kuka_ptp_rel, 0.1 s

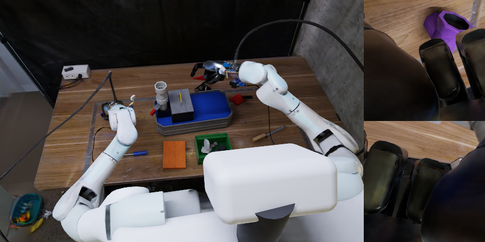R joints -20 -44 -34 -123 -11 -39 37, 578 -6 287, -2 77 -64, -100 -2 0, 72, tips 27 -117 247, 29 -204 248, 32 -137 143, 51 -142 133, 63 -144 118. L joints 43 48 29 -118 67 49 -62, 563 337 109, 2 6 -100, 79 61 6, 70, tips -50 127 237, -51 209 237, -17 148 143, 1 155 132, 19 160 122. Camera -149 142 1039, 58 -7 -81, -12 -99 0

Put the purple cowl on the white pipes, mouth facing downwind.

R: PTP_REL {A1 -1.27, A2 -1.99, A3 1.67, A4 -1.09, A5 0.69, A6 0.34, A7 0.43}
R: GRIP(75.0)
L: PTP_REL {A1 -1.78, A2 -1.71, A3 -0.02, A4 3.13, A5 0.29, A6 1.39, A7 0.26}
L: GRIP(73.1)
